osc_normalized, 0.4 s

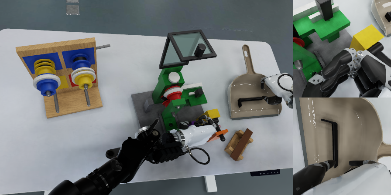R 475 -429 67, 25 6 -97, 96 10 25, 27, tips -33 99 196, -38 152 215, -44 110 161, -64 116 153, -85 122 146. L 347 -115 66, 56 -24 -80, -39 -92 0, 21, tips 40 110 193, 43 167 205, 46 120 151, 68 124 144, 89 128 137. Camera 146 195 762, 39 -19 -90, -7 -98 18

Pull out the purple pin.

[0.000, 0.000, 0.000, 0.000, 0.000, 0.000, 0.32, 0.000, 0.000, 0.000, 0.000, 0.000, 0.000, 0.000, 0.000, 0.000, 0.000, 0.000, 0.000, 0.000, 0.000, 0.000, 0.003, 0.004, -0.029, 0.000, 0.000, 0.000, 0.92, 0.000, 0.006, 0.000, 0.000, 0.000, 0.000, 0.000, 0.000, 0.000, 0.000, 0.000, 0.000, 0.000, 0.000, 0.000]
